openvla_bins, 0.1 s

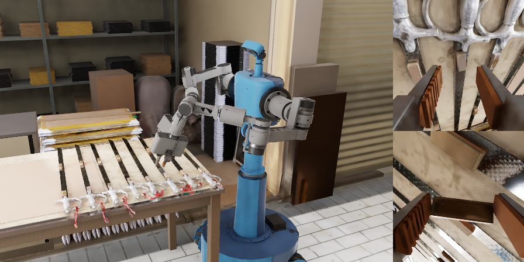R -195 64 2052, -52 70 49, 58 71 -40, 48. L -156 141 1636, -39 78 48, -88 -15 -46, 26. Camera 806, 0 -94 -34

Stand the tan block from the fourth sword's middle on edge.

132 128 130 119 138 132 161 128 128 128 128 128 128 97
